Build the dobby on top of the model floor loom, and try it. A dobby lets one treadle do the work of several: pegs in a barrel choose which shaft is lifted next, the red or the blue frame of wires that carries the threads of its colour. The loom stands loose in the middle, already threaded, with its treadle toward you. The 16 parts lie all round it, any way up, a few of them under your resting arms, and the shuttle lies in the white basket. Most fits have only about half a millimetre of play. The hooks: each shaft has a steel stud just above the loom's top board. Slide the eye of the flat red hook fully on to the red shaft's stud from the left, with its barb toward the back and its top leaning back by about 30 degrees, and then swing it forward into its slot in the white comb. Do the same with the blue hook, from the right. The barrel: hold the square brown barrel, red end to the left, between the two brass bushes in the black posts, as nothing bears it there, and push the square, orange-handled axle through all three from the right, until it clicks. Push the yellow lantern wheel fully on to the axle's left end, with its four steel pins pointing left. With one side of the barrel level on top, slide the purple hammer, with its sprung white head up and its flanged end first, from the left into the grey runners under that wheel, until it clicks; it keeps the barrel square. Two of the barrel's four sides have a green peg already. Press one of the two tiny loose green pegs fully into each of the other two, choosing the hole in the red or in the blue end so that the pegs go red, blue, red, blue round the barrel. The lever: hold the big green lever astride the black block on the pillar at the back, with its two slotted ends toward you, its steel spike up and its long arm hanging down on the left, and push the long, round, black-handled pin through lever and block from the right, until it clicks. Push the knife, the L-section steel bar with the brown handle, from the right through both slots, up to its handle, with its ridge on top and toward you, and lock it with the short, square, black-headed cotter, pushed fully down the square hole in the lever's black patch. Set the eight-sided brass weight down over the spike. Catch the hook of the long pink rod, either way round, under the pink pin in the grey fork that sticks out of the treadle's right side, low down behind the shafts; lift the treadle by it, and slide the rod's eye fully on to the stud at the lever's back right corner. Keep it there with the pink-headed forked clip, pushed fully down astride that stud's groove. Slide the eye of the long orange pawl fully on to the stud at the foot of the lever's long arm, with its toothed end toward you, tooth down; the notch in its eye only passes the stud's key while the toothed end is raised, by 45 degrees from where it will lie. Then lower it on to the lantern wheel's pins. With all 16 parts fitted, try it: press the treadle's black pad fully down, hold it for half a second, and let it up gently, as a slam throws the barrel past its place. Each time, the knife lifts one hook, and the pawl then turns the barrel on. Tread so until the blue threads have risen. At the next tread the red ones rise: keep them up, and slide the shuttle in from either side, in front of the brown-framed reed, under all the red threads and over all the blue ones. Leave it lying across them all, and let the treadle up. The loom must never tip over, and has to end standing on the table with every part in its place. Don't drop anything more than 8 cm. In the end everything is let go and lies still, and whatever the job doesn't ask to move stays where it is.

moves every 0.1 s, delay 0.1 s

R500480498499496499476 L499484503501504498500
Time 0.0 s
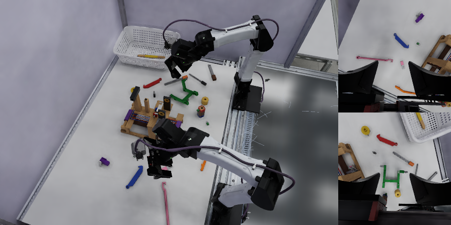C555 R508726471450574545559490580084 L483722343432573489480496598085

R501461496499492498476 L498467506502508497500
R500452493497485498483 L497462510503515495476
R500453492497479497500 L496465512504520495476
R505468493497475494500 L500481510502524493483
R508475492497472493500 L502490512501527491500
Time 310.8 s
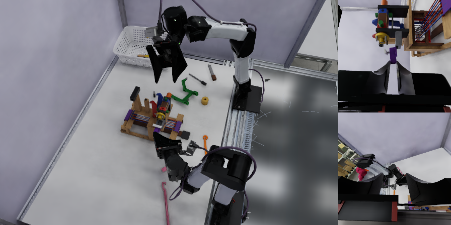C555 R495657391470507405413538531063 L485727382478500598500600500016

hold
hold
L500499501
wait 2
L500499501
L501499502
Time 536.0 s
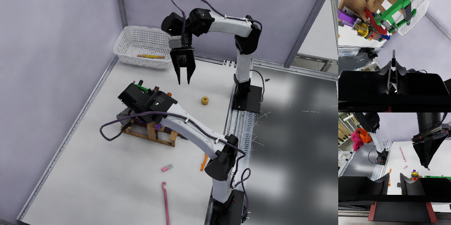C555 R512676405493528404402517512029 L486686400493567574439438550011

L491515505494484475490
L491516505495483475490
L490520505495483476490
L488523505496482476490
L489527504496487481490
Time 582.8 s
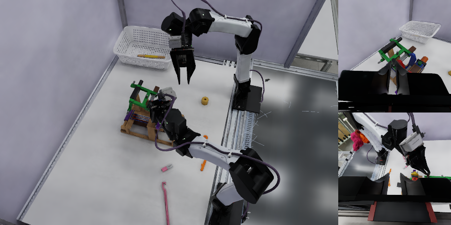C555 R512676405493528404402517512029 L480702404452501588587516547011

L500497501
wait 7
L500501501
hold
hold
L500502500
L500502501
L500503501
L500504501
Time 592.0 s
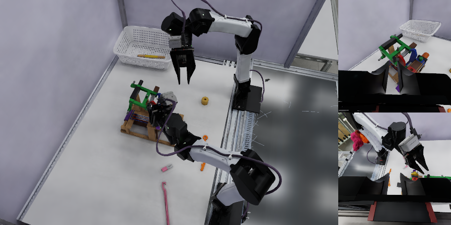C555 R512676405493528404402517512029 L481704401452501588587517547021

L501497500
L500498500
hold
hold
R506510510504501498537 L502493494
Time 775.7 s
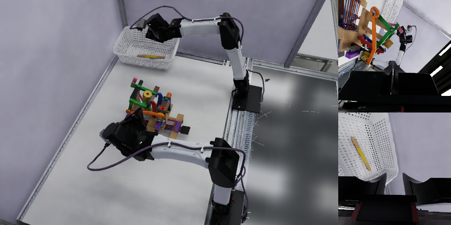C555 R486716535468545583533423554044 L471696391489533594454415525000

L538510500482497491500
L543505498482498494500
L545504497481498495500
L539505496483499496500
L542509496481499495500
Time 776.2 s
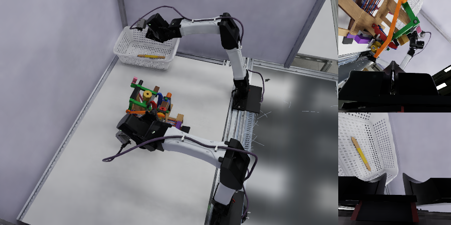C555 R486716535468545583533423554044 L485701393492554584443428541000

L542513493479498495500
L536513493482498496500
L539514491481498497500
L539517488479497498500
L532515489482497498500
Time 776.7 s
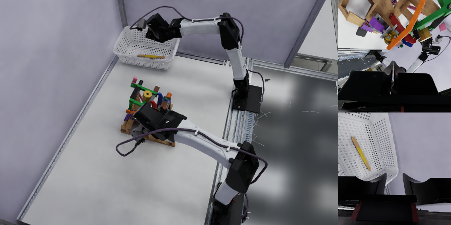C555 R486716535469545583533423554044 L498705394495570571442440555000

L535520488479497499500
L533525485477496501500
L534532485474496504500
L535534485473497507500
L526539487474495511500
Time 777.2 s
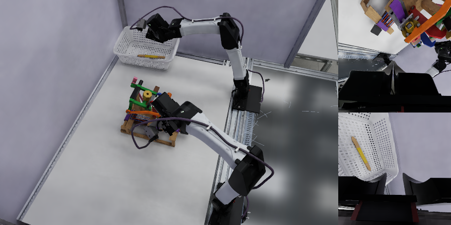C555 R486716535469545583533423554044 L511711394493584553444452568000

L517542490476493515500
L507544499481492520500
L498543507487492524500
L490529508493492520500
L484528513498492519500
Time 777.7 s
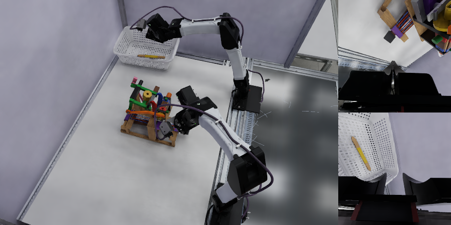C555 R486716535469545583533423554044 L521726396477592532452461579000

L482530518501492519500
L485536518501494517500
L490538515500496514500
L488532511502496511500
L488527506502495510500
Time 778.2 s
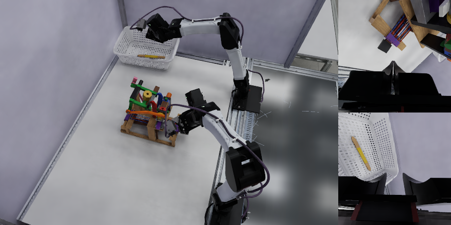C555 R486716535469545583533423554044 L518737403461586532457452576000

L491524504502496508500
L494517502501497506500
L495516499500498504500
L496516496498498503500
L497519494497498502500
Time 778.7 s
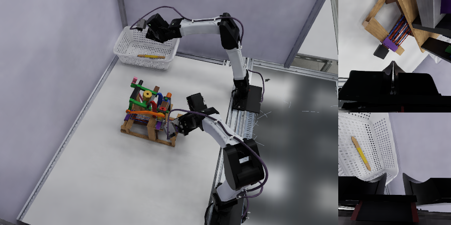C555 R486716535469545583533423554044 L516742405455582536458445573000

L498521492496498502500
L498521491496498502500
L498521491496498502500
L498519492496498502500
L498516492496498502500
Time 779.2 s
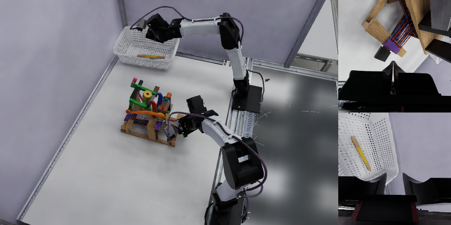C555 R486716535469545583533423554044 L516745406455582536458445572000

L498513492496498502500
L499511491496499502500
L499512491496499502500
L499512490496499501500
L500510491496499501500
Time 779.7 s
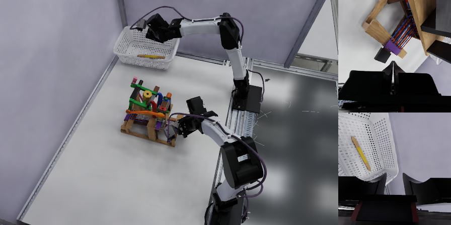C555 R486716535469545583533423554044 L516747405454581535458445572000

L499505495497499501500
L499502498
L500502498
L501501499
hold
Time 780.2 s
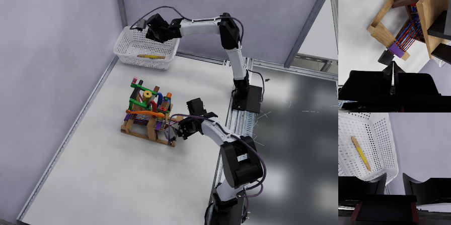C555 R486716535469545583533423554044 L515749404452582533458446573000

hold
hold
hold
hold
hold
hold
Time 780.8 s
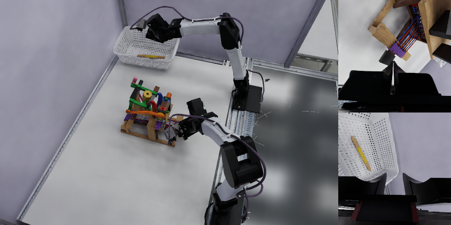C555 R486716535469545583533423554044 L515749403453582532458447574000

hold
R488508501493500499500
R477516502487500497500
R470511510482500502500 L500499502
R473505515479500507500 L500499502
R486498519479497512500 L500499502
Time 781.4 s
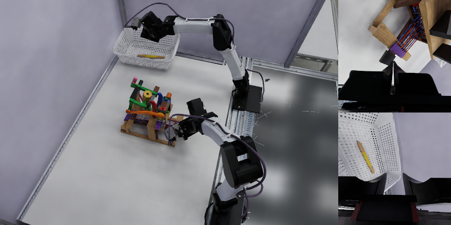C555 R478719537468553579532428561044 L515749403453582532458448574000

R491490522480495516500 L500498501
R495497519480491516500 L500498501
R493502515480487516500 L500498501
R492512507480484515500 L500498501
R492518501480482514500 L500498501
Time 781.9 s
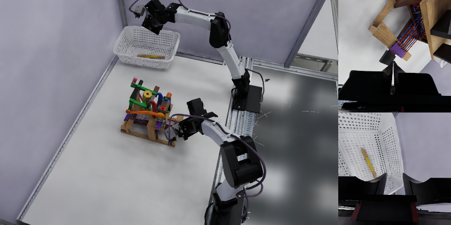C555 R478720549458565563537448577044 L516749403453582531458448574000

R494526493480481512500 L500498501
R494522488481481513500 L500498501
R490504488488485513500 L500498501
R490500486489486513500 L500498501
R490500485490486513500 L499498501
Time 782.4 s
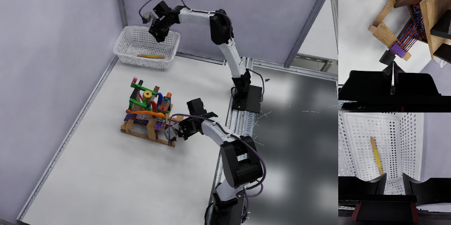C555 R483739550449577538528473592044 L516749403453582531458448574000

R492501485491488511500 L500498501
R493508483490488510500 L500498501
R493509485490489510500
R493511486490490509500
R492506488492492508500
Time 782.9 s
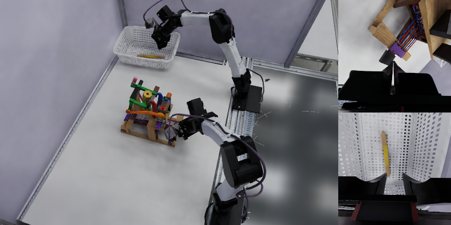C555 R484749544442579520519489598044 L516749403453582532458447574000

R487504490495493508500
R484506491496494507500
R485510492497494505500
R485512494497495504500
R487513494497496503500
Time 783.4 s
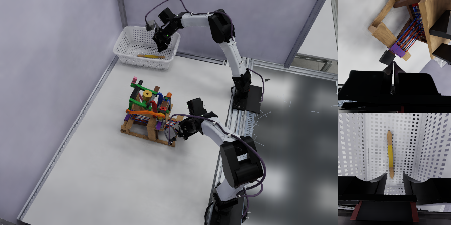C555 R483752542438578513515496599044 L516749403453582532458447574000

R488511495497496503500
R488508495498496504500
R487506495498496504500
R487506495498496504500
R488506494498497504500
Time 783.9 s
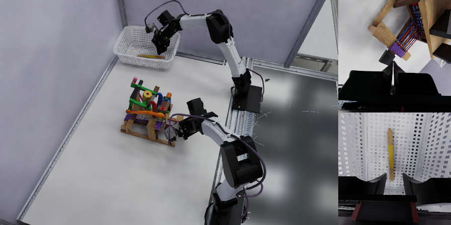C555 R482757542438578511514498599044 L516749403453582532458447574000

R489504495498497504500
R489500495498497504500
R490500494498497504500
R491500494498497503500
R491500494498497503500
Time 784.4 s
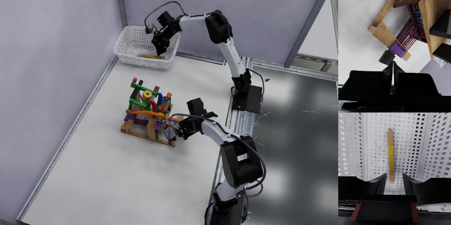C555 R481758542438578510514498599044 L516749403453582532458447574000

R492500495498498503500
R493500496499498502500
R494497498
R496497499
R497496500
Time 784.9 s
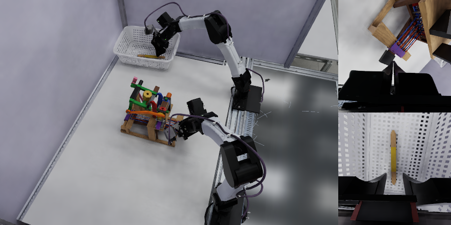C555 R480759540436577507512501599044 L516749403453582532458447574000

R498496502
R498496502
R499496502
R499497502
hold
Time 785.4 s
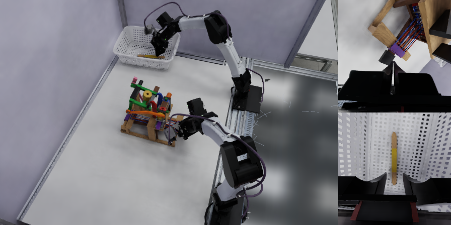C555 R479758540436576507511500599044 L516749403453582532458447574000

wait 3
R501501500
R497505499
R493508498
R490511498
R489512499
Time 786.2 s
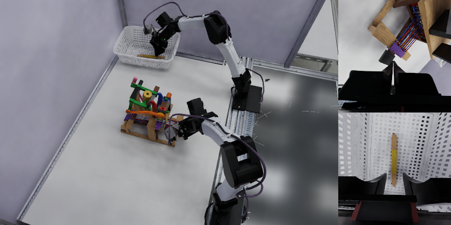C555 R477759540436576506510500599044 L516749403453582532458447574000

R492508501
R493505504
R494504505
R494503505
R494504504
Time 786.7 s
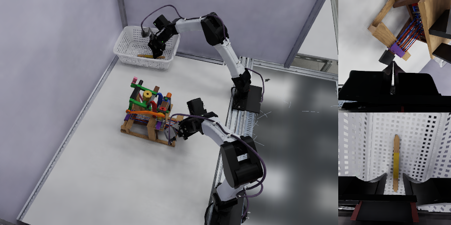C555 R475762539436577505509501600044 L516749403453582532458447574000

R495505503
R494504504
R495504504
R496502504
R498501504
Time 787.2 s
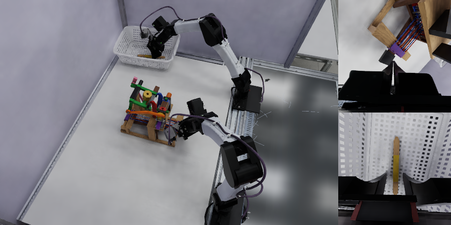C555 R473764539436577505509501600044 L516749403453582532458447574000

R498500503
R498499503
R498499503
R499500503
R499500502
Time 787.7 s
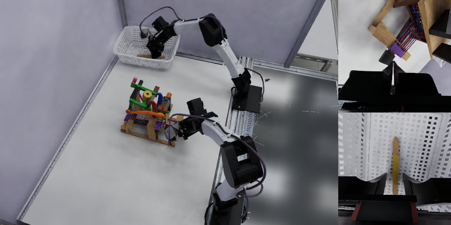C555 R473764540436576506510500599044 L516749403453582532458447574000

hold
hold
R500500500500500500460
R500500500500499500460
R500500500500499500470
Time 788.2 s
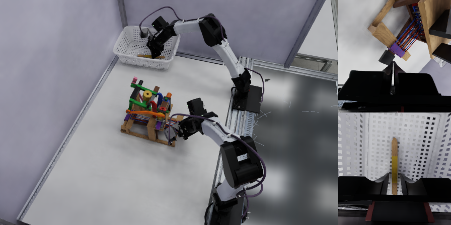C555 R472765540436576507511500599023 L516749403453582532458447574000

R501500500500499500486
R501500499500499500486
R501500499500499500486
R503494500
R505488501
R507478500
R509469499
R510455493500497501490
R510442488501495502490
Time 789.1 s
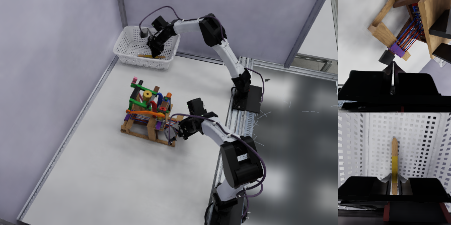C555 R473764540437577507511501599015 L516749403453582532458447574000

R510427479502490504490
R509418471502486505490
R507435473501488504490
R510440463500485503490
R515447455498482501490
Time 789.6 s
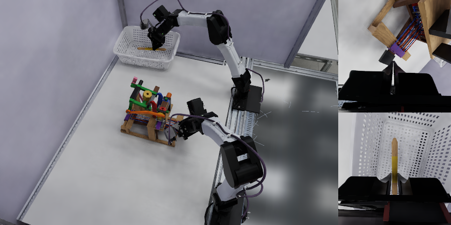C555 R474744535434575503503499600015 L516749403453582532458447574000

R523447445497478499490
R526440440498475500490
R522450453499480501490
R525460455499481501490
R528472457498482500490
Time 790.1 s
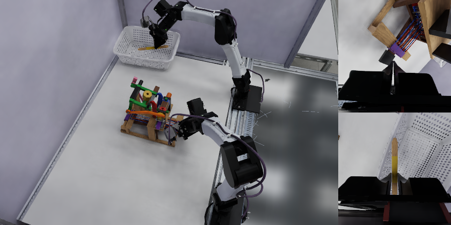C555 R478730520435575489482499598015 L516749403453582532458447574000

R531480456498481498490
R536490451497480497490
R539498449497479497490
R540505451497479497490
R538511455498480498490
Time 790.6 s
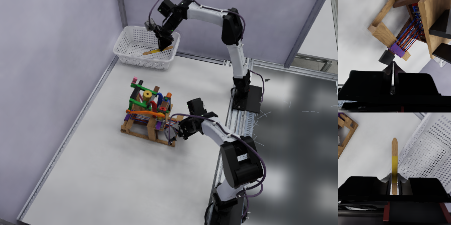C555 R486725507439576477463499593015 L516749403453582532458447574000

R536516459498481499490
R535521461498482499490
R531523465499484501490
R528524469500485503490
R526525471500486504490
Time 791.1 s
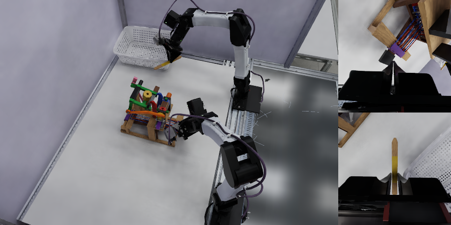C555 R499735495449579465447503585015 L516749403453582532458447574000

R524526473500487504490
R523527475500488505490
R522528476500489505490
R521527478500490505490
R517523481500492505490
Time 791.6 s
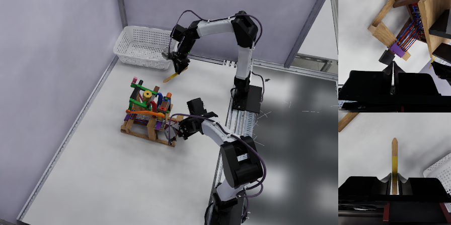C555 R509749487455580460437503578015 L516749403453582532458447574000

R514519484499493505490
R511515486499494505490
R508512488498495504490
R507510489498495504490
R506508490498496503490
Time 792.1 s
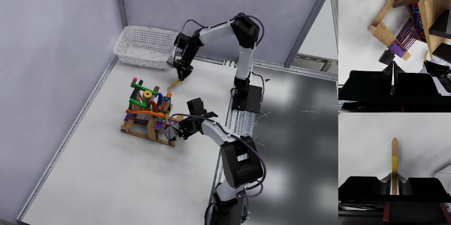C555 R513758484455580459434501575015 L516749403453582532458447574000

R507509489497496502490
R508509489497497501490
R508510488497497501490
R509512488496497500490
R509511488496497500490
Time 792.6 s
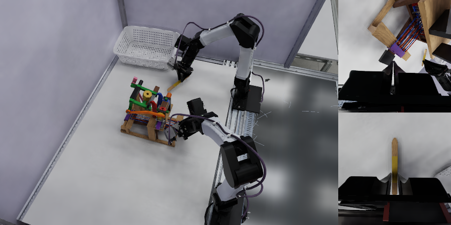C555 R513760484453579460433498574015 L516749403453582532458447574000

R509508489496497500490
R509507489496497499490
R510506489495497498490
R510505489495498498490
R510506489495498498490
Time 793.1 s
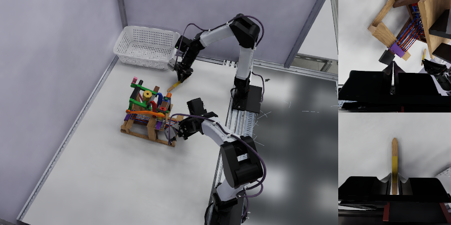C555 R512761484453579460432496574015 L516749403453582532458447574000

R510505490496498498490
R507503492497498498490
R504501496
R503500497
R503500498
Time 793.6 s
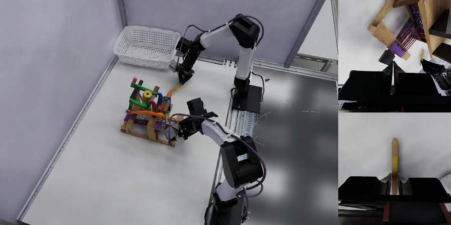C555 R514762482454577457431499572015 L516749403453582532458447574000

R503500499
hold
hold
hold
hold
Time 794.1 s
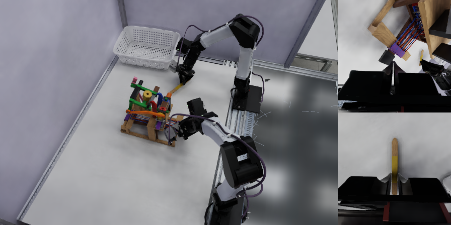C555 R515763481455578456431501572015 L516749403453582532458447574000

hold
R499501501
R499503501
R499505501
R499507501
R499509501
R498510501
R497509502
R496509502
R496507503
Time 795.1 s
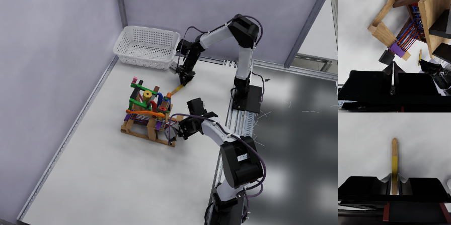C555 R516765481456578455431502572015 L516749403453582532458447574000

R496505502
R496504502
R497504502
R497504502
R497504502
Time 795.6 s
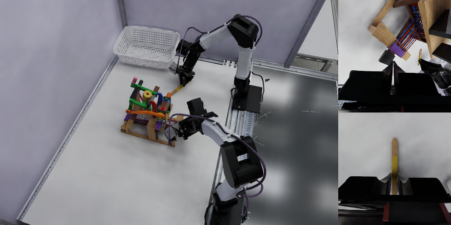C555 R515765481456578455431502572015 L516749403453582532458447574000

R498503502
R499503502
R500503502
R501502501
R501502501
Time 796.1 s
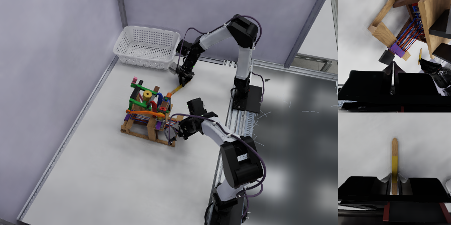C555 R514766481454577455430500572015 L516749403453582532458447574000

R500500500500500500490
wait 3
R500500500500500500526
R500500500500500500526
R500500500500500500524
hold
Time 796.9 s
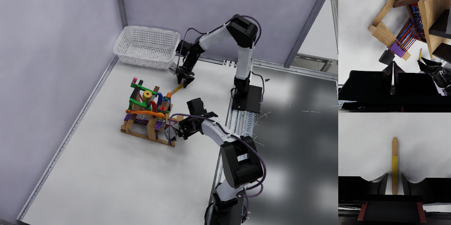C555 R514766481455577455430501572039 L516749403453582532458447574000

R499498500
R499498501
R499498501
R499498500
R499498500
R502493504
R505488508
R509483510
R511479511
R517469519498500502506
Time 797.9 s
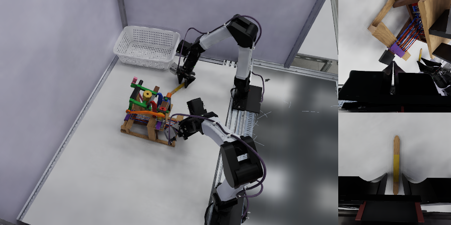C555 R516766481456578455430502571040 L516749403453582532458447574000

R523461526497498503506
R530464529491497506500
R533470523486494509500
R530478510484493509500
R525484503482494512500
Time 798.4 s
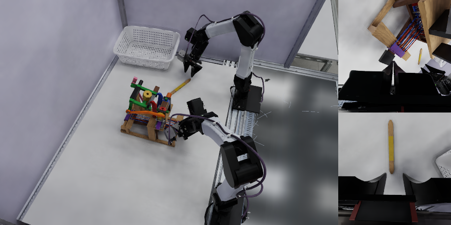C555 R525757495451574454432500573045 L516749403453582532458447574000

R518486500482496515500
R511486499484497515500
R502490497487499514500
R495493493490499512500
R491496490492500510500
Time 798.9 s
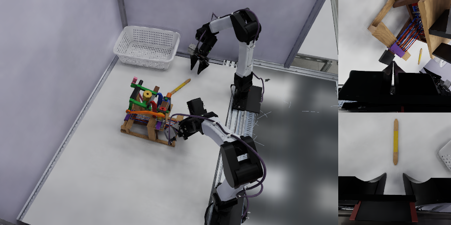C555 R532757499445561443429502571045 L516749403453582532458447574000

R492498490492502508500
R494501491492503507500
R494503492492503507500
R493504493493503506500
R494502494493503506500
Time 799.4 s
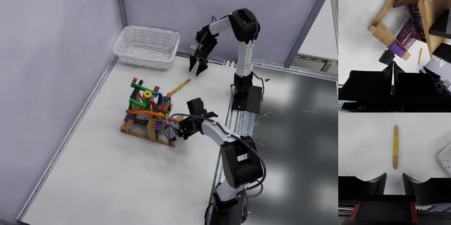C555 R531758497441556441429500570045 L516749403453582532458447574000

R495499496494502505500
R496497496494502504500
R497496496495502503500
R497495496495502503500
R498495496495502502500
